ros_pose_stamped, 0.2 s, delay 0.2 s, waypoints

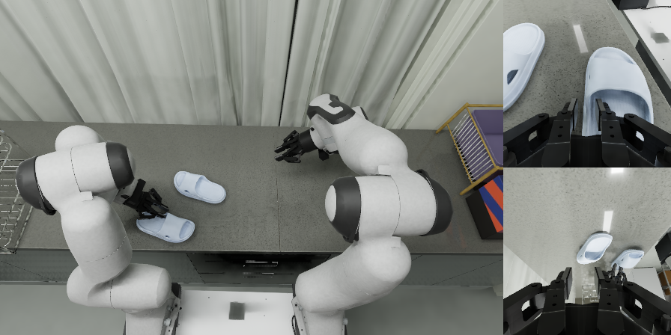R 480 -157 231, 2 74 -67, -100 4 2, 28. L 327 296 47, -17 -72 -67, -98 20 3, 22. Camera -149 -36 1182, 51 -2 -86, -1 -100 1
right_pose: {position: {x: 0.4798, y: -0.1575, z: 0.2314}, orientation: {x: -0.629, y: 0.662, z: 0.290, w: 0.287}}
right_gripper: {position: 0.0277}
left_pose: {position: {x: 0.3269, y: 0.2956, z: 0.0475}, orientation: {x: 0.582, y: -0.705, z: 0.247, w: 0.322}}
left_gripper: {position: 0.0224}

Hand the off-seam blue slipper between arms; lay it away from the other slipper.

right_pose: {position: {x: 0.4799, y: -0.1577, z: 0.2314}, orientation: {x: -0.628, y: 0.662, z: 0.292, w: 0.286}}
right_gripper: {position: 0.0278}
left_pose: {position: {x: 0.3509, y: 0.3133, z: 0.1122}, orientation: {x: 0.647, y: -0.679, z: 0.221, w: 0.268}}
left_gripper: {position: 0.0657}
